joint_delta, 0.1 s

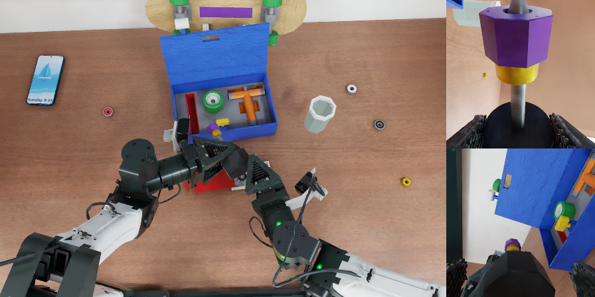R joints 59 64 14 41 44 82, 256 -49 190, 96 26 -11, -4 -26 -96, 75. L joints -18 87 27 48 52 -85, 294 13 180, 33 -94 -12, 11 -9 99, 47. Camera 23 20 891, 37 0 -93, -3 -100 -1

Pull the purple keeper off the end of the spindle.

R502507494506504496501 L530418454435562604454
